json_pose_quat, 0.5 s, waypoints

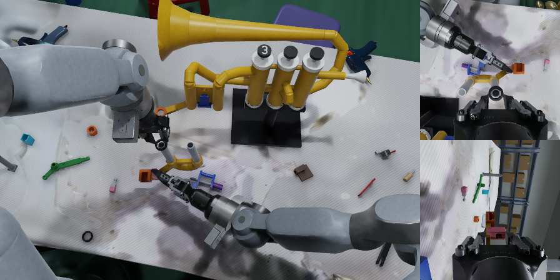R 382 269 114, 33 94 -11, -4 13 99, 35. L 422 251 251, 6 -11 -99, -18 98 -12, 29. Camera 95 58 1046, 41 9 -91, 21 -98 0
{"right": {"position": [0.382, 0.269, 0.114], "rotation": [0.137, 0.097, 0.738, 0.654], "gripper": 0.035}, "left": {"position": [0.422, 0.251, 0.251], "rotation": [0.027, -0.091, 0.994, -0.060], "gripper": 0.029}}

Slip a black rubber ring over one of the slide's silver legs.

{"right": {"rotation": [0.138, 0.101, 0.734, 0.657], "gripper": 0.000}, "left": {"position": [0.423, 0.250, 0.241], "rotation": [0.023, -0.091, 0.994, -0.062], "gripper": 0.000}}
